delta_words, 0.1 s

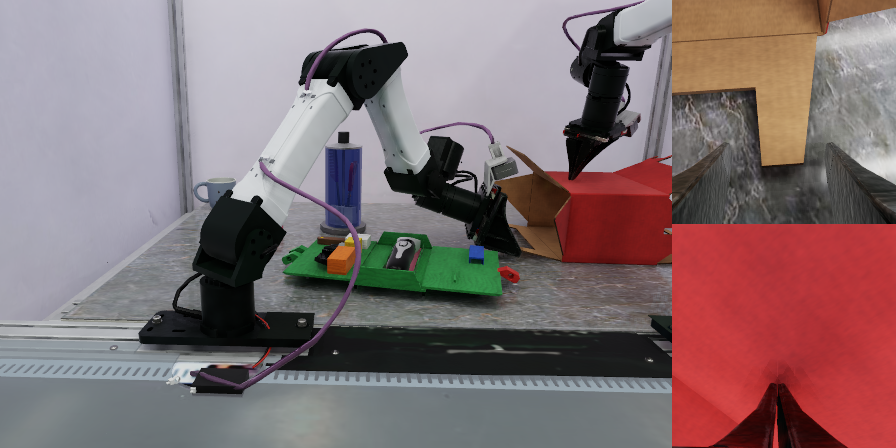R 457 160 957, 0 97 24, 60 19 -77, 0. L 324 278 878, 94 31 -15, -16 2 -99, 44. Camera 300, 0 26 96, 100 0 0

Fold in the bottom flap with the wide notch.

R right 1 down 10 near 8 tipnear 3 L right 5 down 4 near 2 tipnear 1 ccw 1 close 1
